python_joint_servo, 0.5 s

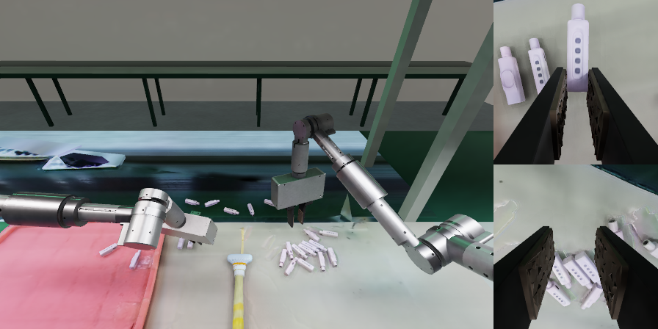R joints 158 -96 -92 -55 25 120 11, 592 -149 66, -11 -5 -99, 34 -94 1, 27. L joints 30 71 -25 -109 -41 82 -80, 530 147 53, 41 -10 -90, -24 -97 -1, 13. Torso joints 85. Base. Camera 78 1 615, 83 0 -55, 1 -100 0
right.servo_j([2.759, -1.681, -1.606, -0.963, 0.445, 2.086, 0.196])
right.gripper.move(0.027)
left.servo_j([0.525, 1.243, -0.444, -1.904, -0.710, 1.439, -1.390])
left.gripper.move(0.013)
torso.move(0.085)
base.move(0.000, 0.000, 0.000)

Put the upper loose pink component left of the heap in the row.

right.servo_j([2.763, -1.595, -1.728, -0.937, 0.563, 2.079, -0.132])
left.gripper.move(0.010)
